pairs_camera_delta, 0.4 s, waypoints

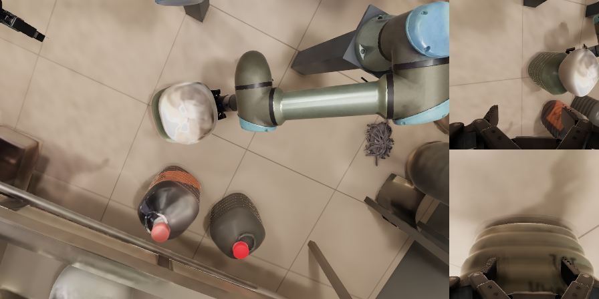R -78 -222 1398, -59 -6 81, 22 95 23, 87. L -563 -341 813, 25 12 96, 84 46 -28, 87. Camera 1531, 5 22 -97

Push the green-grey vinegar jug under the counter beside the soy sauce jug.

R: position x=-24 y=+6 z=-12 rotation rx=-0.3 ry=-1.1 rz=-0.4 grip=+1 | L: position x=+0 y=+0 z=+0 grip=+1
